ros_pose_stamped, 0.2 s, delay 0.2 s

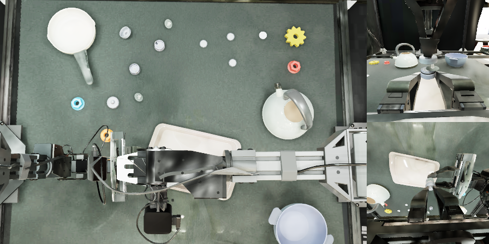R 1 39 143, -1 0 -100, 0 100 0, 8. L 1 42 96, 1 -100 8, -100 -1 0, 24. Camera 7 17 856, 11 -3 -99, 0 -100 3
right_pose: {position: {x: 0.0007, y: 0.0386, z: 0.1428}, orientation: {x: -0.001, y: -1.000, z: 0.001, w: 0.006}}
right_gripper: {position: 0.0081}
left_pose: {position: {x: 0.0011, y: 0.0423, z: 0.0960}, orientation: {x: 0.482, y: -0.478, z: 0.522, w: 0.516}}
left_gripper: {position: 0.0243}

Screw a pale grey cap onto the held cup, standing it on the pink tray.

right_pose: {position: {x: 0.0027, y: 0.0370, z: 0.1335}, orientation: {x: 0.001, y: -1.000, z: 0.001, w: 0.007}}
right_gripper: {position: 0.0000}
left_pose: {position: {x: 0.0012, y: 0.0423, z: 0.0958}, orientation: {x: 0.482, y: -0.478, z: 0.523, w: 0.516}}
left_gripper: {position: 0.0152}
